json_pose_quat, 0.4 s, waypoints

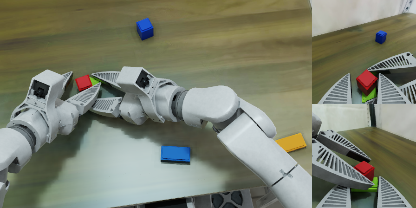R 431 129 19, 45 74 -50, 85 -52 0, 60. L 441 145 41, 67 -39 -63, -51 -86 -2, 59. Camera 37 39 882, 37 -5 -93, -15 -99 0
{"right": {"position": [0.431, 0.129, 0.019], "rotation": [0.245, -0.754, -0.424, -0.437], "gripper": 0.060}, "left": {"position": [0.441, 0.145, 0.041], "rotation": [0.107, 0.871, -0.243, 0.414], "gripper": 0.059}}

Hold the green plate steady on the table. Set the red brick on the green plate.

{"right": {"position": [0.430, 0.128, 0.018], "rotation": [0.244, -0.756, -0.423, -0.435], "gripper": 0.075}, "left": {"position": [0.423, 0.149, 0.050], "rotation": [0.116, 0.872, -0.248, 0.407], "gripper": 0.062}}
